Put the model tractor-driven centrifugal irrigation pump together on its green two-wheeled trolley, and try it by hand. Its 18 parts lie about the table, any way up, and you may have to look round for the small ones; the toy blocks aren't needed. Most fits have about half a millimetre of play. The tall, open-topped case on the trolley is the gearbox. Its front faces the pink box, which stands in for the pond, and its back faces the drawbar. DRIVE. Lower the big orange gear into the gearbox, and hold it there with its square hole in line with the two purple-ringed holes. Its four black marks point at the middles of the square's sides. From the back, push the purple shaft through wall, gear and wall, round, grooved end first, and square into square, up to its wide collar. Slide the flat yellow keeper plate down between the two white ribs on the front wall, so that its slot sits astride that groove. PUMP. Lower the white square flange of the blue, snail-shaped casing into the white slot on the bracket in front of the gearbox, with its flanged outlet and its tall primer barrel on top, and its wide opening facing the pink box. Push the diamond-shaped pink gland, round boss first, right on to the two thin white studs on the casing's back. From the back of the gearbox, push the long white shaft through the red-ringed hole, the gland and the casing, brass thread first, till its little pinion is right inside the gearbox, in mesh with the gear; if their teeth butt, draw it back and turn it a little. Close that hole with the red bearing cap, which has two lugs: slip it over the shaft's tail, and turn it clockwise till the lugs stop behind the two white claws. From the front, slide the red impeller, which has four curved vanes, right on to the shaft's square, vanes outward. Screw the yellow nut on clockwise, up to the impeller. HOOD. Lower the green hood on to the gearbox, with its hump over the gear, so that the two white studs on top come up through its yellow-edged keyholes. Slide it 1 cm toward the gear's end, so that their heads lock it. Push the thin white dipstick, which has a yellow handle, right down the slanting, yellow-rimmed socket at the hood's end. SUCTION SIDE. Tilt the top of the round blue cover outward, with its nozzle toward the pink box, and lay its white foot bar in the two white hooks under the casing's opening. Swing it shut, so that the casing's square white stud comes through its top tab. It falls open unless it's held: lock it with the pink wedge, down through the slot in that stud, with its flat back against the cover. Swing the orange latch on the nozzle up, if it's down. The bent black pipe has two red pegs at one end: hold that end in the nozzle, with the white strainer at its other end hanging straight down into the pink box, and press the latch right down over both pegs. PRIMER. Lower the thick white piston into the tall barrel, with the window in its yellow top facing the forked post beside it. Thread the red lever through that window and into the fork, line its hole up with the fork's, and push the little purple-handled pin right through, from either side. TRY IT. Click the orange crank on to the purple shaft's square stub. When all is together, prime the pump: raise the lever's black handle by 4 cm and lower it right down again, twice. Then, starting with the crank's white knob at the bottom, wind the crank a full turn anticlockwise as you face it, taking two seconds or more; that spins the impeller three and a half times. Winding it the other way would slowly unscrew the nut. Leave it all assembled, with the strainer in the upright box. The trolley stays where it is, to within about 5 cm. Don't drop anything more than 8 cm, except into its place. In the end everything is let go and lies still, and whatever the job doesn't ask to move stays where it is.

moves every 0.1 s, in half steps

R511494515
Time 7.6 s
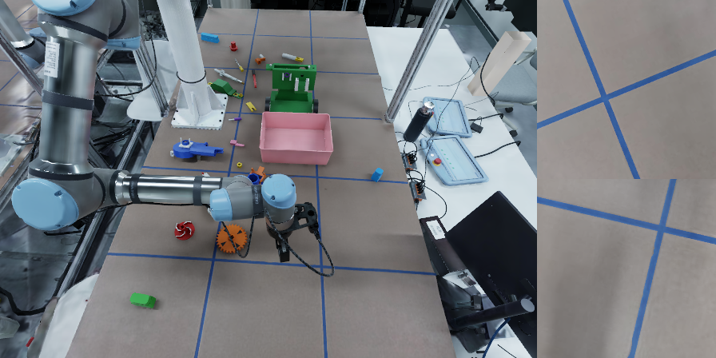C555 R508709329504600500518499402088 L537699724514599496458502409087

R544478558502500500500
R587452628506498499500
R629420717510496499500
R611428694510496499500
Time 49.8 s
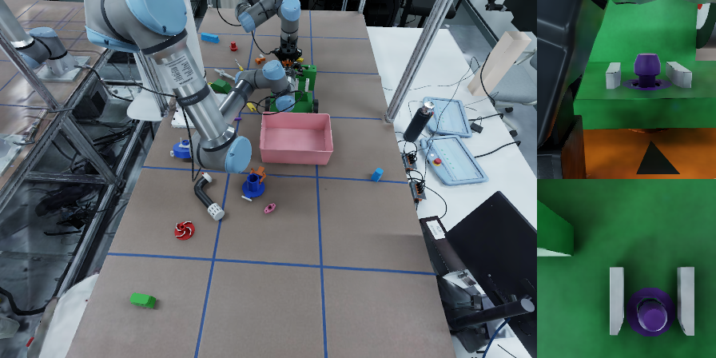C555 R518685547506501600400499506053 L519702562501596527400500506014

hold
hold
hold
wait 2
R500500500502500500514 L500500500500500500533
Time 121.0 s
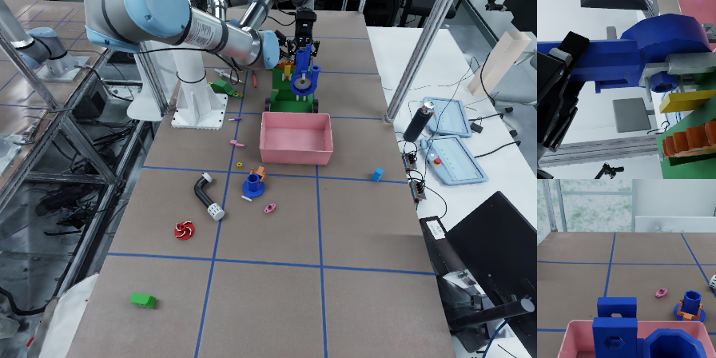C555 R532672514496551414400500505057 L523681555589515458489599512045

R500518500
R500516500
R500516500
R500514500
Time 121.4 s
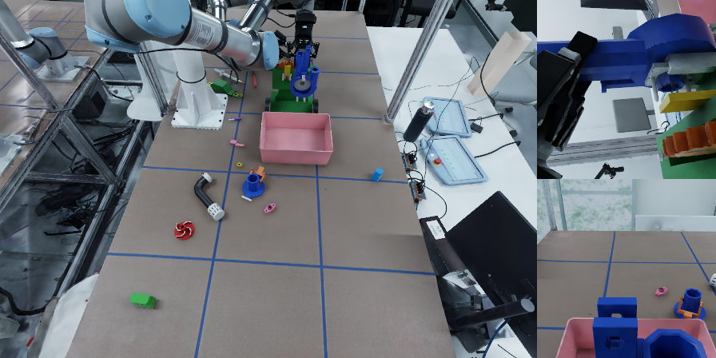C555 R532674514496551414400500505057 L523681555589515458489599512045

R500514500
R500512500
R500510500
R500510500
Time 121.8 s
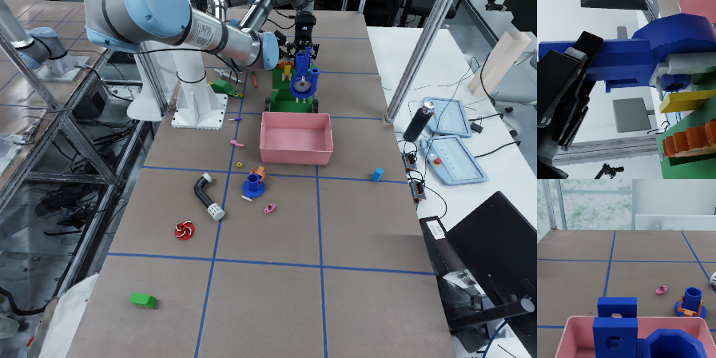C555 R532675514496551414400500505057 L523681555589515458489599512045

R500510500
R500510500
R500508500
R500508500
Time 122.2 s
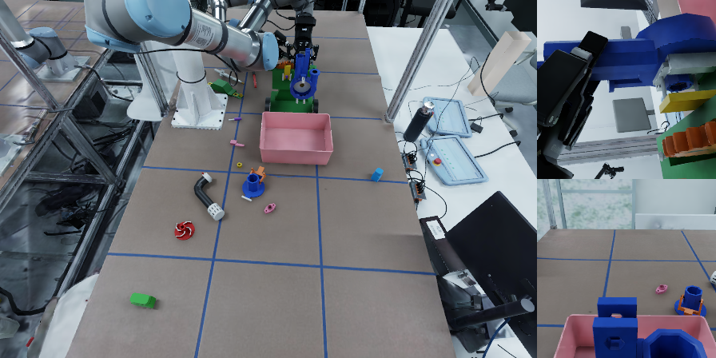C555 R532677514496551414400500505057 L523681555589515458489599512045

R500508500
R500508500
R500508500
R500506500
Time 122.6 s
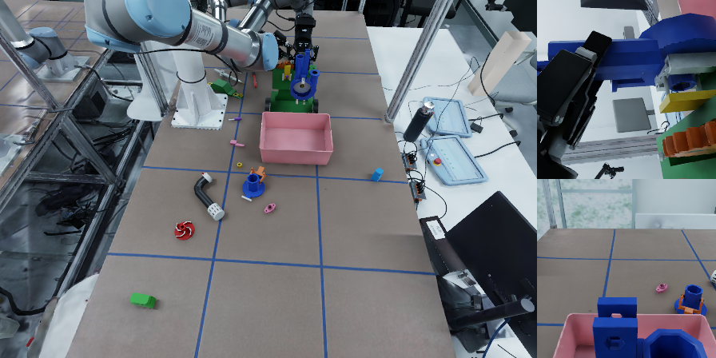C555 R532678514496551414400500505057 L523681555589515458489599512045

R500504500
hold
hold
hold
R500502500500502500518
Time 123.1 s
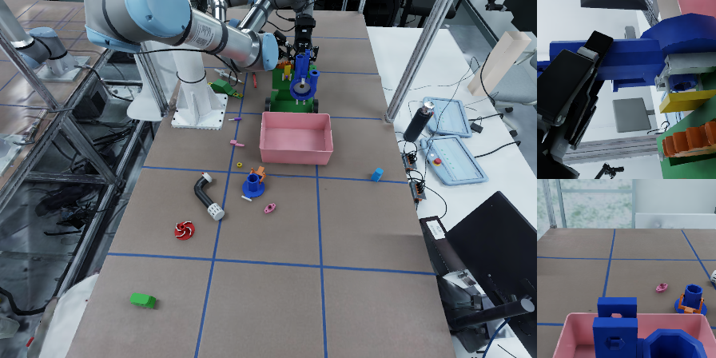C555 R532678514496551414400500505057 L523681555589515458489599512045

R500502500500502500518
R500502500500502500518
R500502502500500500518
R501496512500500500518
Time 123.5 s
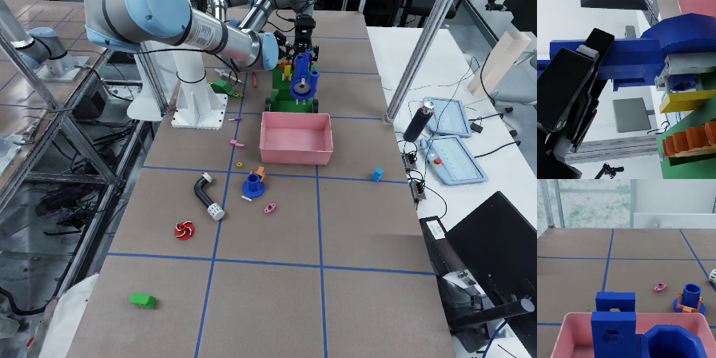C555 R531679514495550414400500506073 L523681555589515458489599512045

R502486522
R503478532
R504472542
R504470544
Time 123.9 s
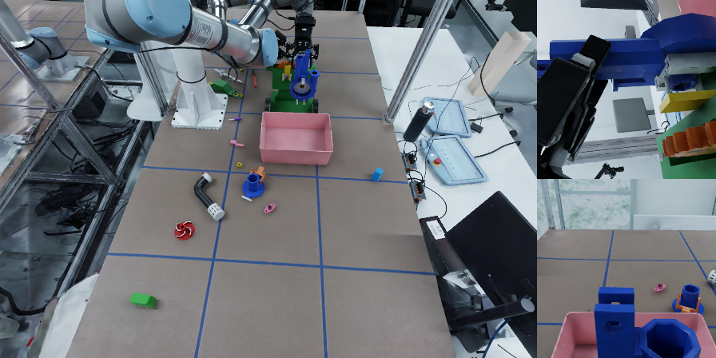C555 R531677517495550413400499506075 L523681555589515458489599512045

R504468546
R506472538
R505468534
R505464532
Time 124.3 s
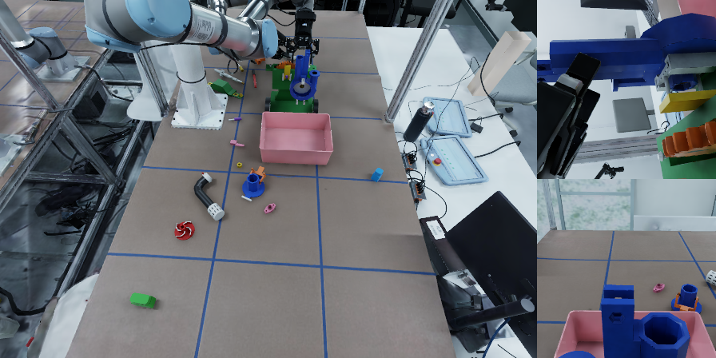C555 R532674521495550413400499506075 L523681555589515458489599512045

R503458530
R503454530
R503452530
R505450528
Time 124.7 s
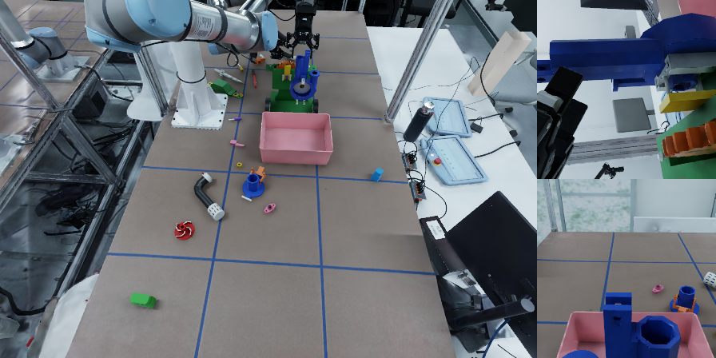C555 R532670524495550413400499505075 L523681555589515458489599512045

R504450526
R506448524
R506446522
R508444521
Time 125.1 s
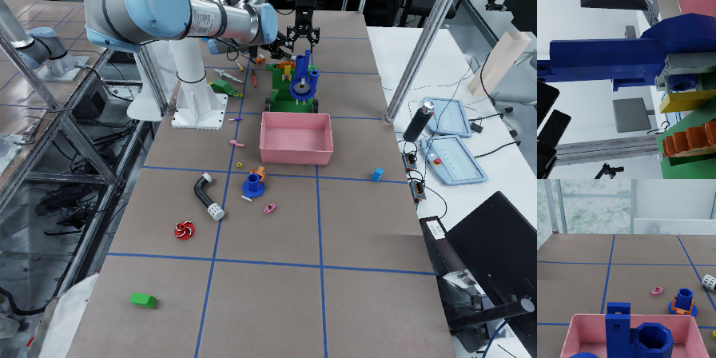C555 R532665527495550414400499505075 L523681555589515458489599512045

R506444522
R506444522
R506452518
R506452518
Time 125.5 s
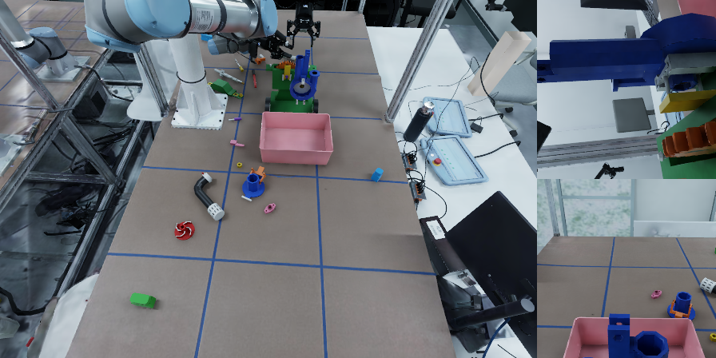C555 R532660530495550414400499505075 L523681555589515458489599512045

R506452516
R508448517
R508446517
R508444519
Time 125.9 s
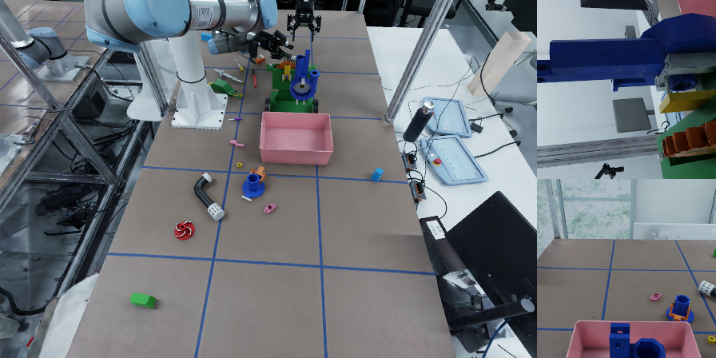C555 R532655532495550413400499505075 L523681555589515458489599512045

R506444520
R506452518
R505464512
R505474508
